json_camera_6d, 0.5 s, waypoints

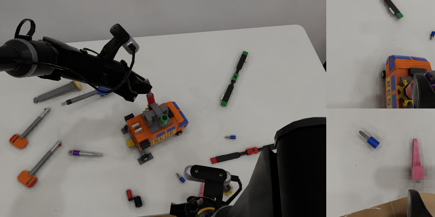R 89 215 643, 5 10 99, 99 15 -6, 28. L -45 -52 663, 71 18 68, 47 59 -65, 12. Camera 718, 0 -51 -86
{"right": {"position": [0.089, 0.215, 0.643], "rotation": [0.152, -0.984, 0.096, 0.987, 0.146, -0.064], "gripper": 0.028}, "left": {"position": [-0.045, -0.052, 0.663], "rotation": [0.522, -0.785, -0.334, 0.473, 0.592, -0.652], "gripper": 0.012}}

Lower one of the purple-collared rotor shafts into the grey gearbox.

{"right": {"position": [0.089, 0.215, 0.643], "rotation": [0.152, -0.984, 0.096, 0.987, 0.146, -0.066], "gripper": 0.026}, "left": {"position": [-0.043, -0.046, 0.670], "rotation": [0.522, -0.786, -0.333, 0.481, 0.593, -0.646], "gripper": 0.000}}
